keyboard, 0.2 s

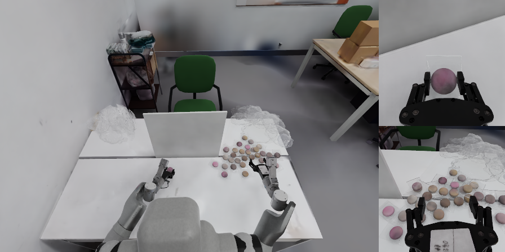R 375 897 514, -5 28 96, 100 -3 6, 70. L -145 1052 543, 29 55 78, 94 0 -35, 42. Camera 1124, -1 75 66, 100 2 0

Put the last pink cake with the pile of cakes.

L> d54 e6 x4
